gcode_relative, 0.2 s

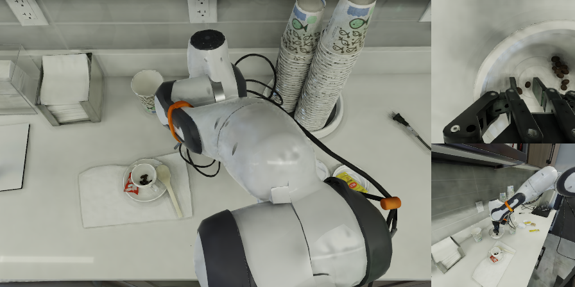R 683 251 16, -3 -1 -100, -60 80 1, 29. Camera 204 157 893, 44 7 -89, 14 -99 -1

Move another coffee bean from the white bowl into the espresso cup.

G91 G1 X-0.3 Y-0.2 Z0.0 A-0.1 B0.1 C-0.1 S29.2
